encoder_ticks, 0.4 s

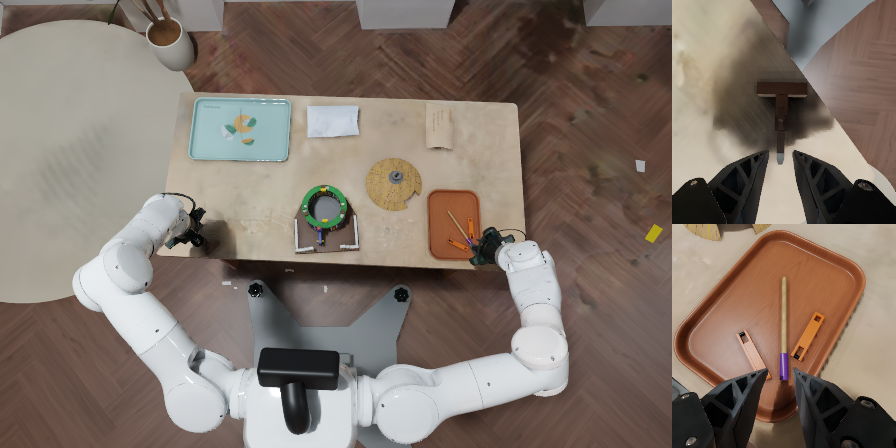R joints 23 -18 -69 -72 76 8 34, 422 -478 54, 40 26 -88, 55 -84 0, 22. L joints -33 -55 91 -86 -20 -21 -26, 414 401 70, 4 3 -100, -79 61 -1, 21. Camera 112 -71 1398, 26 2 -97, 5 -100 -1
2313,1848,1267,1226,2910,2138,2432,22,1672,1425,3078,1073,1823,1809,1749,21

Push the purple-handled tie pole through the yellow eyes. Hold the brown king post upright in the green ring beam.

2307,1846,1268,1229,2914,2138,2429,23,1671,1423,3082,1073,1827,1811,1752,21
